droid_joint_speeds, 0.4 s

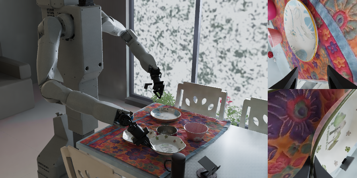R joints -34 -31 44 64 60 24 31, 751 -199 60, 54 38 -75, 46 61 64, 4. L joints -33 65 -3 -107 -46 -18 11, 423 371 95, 59 -48 -65, -49 42 -76, 44. Torso joints -215. Base. Head 0 56. Camera 1578 -1379 908, -59 73 -34, 78 62 0

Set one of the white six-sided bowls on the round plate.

[0.06, -0.18, -0.18, 0.55, -0.19, -0.17, 0.32, 1.00, 0.00, 0.00, 0.00, 0.00, 0.00, 0.00, 0.00, 0.50, 0.000, 0.000, 0.000, 0.000, 0.00, 0.00]
